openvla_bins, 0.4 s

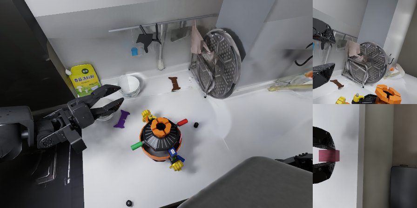R 417 240 679, -10 26 96, -95 25 -17, 25. L -128 -35 604, 79 -45 42, 10 76 64, 43. Camera 766, 0 -56 -83

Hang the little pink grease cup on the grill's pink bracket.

128 128 128 128 128 128 0 158 114 99 171 144 166 117
